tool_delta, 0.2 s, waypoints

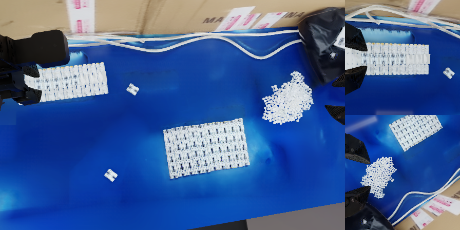R 449 710 145, -32 94 14, 39 0 92, 44. L -116 825 172, 26 97 4, 17 0 -99, 28. Camera 851, 18 97 14, 98 -19 0

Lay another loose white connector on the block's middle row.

R500500500500500500501 L502500493500500500501
